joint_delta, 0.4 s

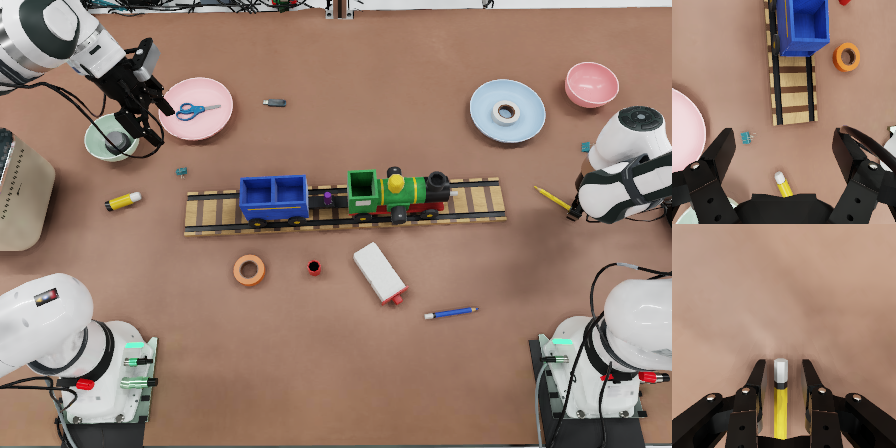R joints -16 4 9 -163 -26 159 146, 328 -569 13, -10 -14 -99, -79 62 0, 32. L joints 29 -6 -36 -130 -29 109 95, 428 372 244, -25 -37 -89, -97 3 26, 87. Camera -94 16 1035, 36 1 -93, -1 -100 -1

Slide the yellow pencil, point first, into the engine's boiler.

R500503499504494499507468 L500500500500500500500499
